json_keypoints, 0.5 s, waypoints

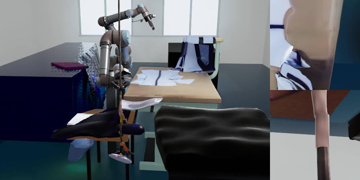R 218 -1120 144, 20 -94 -28, 98 21 0, 12. L 379 363 440, 49 0 -87, 0 100 0, 88. Camera 528 -3149 701, -10 96 -27, 99 10 0
{"right": {"points": [193.4, -1007.2, 177.8, 202.0, -1123.2, 144.5, 233.4, -1116.5, 144.4]}, "left": {"points": [319.8, 362.9, 544.1, 378.9, 416.5, 439.6, 379.3, 308.9, 440.1]}}

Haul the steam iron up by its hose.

{"right": {"points": [208.1, -1062.0, 192.5, 222.4, -1177.0, 159.7, 242.3, -1172.7, 159.6]}}
